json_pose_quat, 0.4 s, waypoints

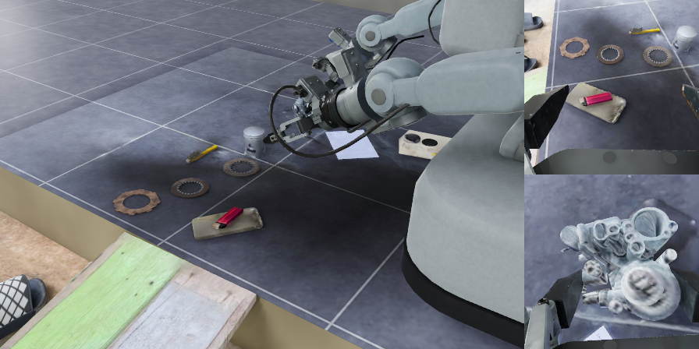R 537 -311 60, 55 8 -83, 14 -99 0, 74. L 307 200 240, 82 -14 -56, -18 -98 -1, 101. Camera -247 1051 734, 50 -71 -50, -82 -58 0
{"right": {"position": [0.537, -0.311, 0.060], "rotation": [0.019, -0.954, -0.068, -0.291], "gripper": 0.074}, "left": {"position": [0.307, 0.200, 0.240], "rotation": [0.038, 0.878, -0.082, 0.469], "gripper": 0.101}}

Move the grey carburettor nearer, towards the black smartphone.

{"right": {"position": [0.487, -0.220, 0.101], "rotation": [0.026, -0.951, -0.067, -0.299], "gripper": 0.033}}
